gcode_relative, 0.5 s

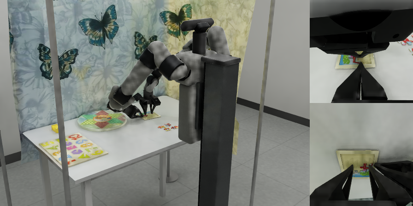R 455 -87 29, 0 0 -100, 16 99 0, 40. L 462 -41 16, -14 -82 -55, -98 21 -6, 0. Camera -1113 1165 818, 72 -60 -34, -64 -77 0

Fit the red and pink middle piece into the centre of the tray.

T1 G91 G1 X-66.2 Y-1.3 Z0.3 A0.1 B-0.1 C-1.4 S40.6
